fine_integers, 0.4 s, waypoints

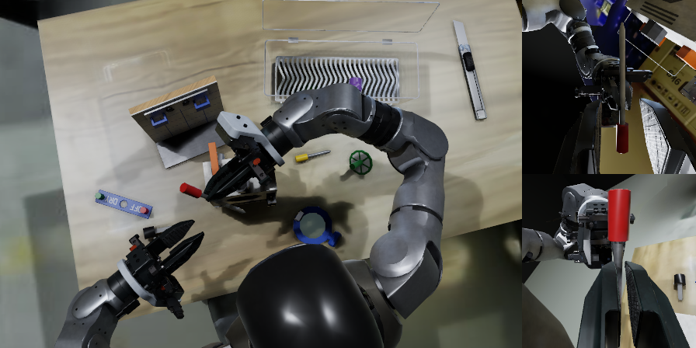R 214 37 220, -20 97 -14, 85 10 -52, 5. L 181 87 195, 22 -98 -4, 81 20 -55, 26. Camera 100 19 931, 15 -8 -99, -46 -89 0
21433,3735,22017,-14353,-9966,-6022,523,18056,8729,19455,6860,17012,-14479,2600

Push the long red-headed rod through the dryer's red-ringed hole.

20257,4088,22585,-13596,-9840,-6139,0,17694,8062,19703,7524,16879,-14612,2616
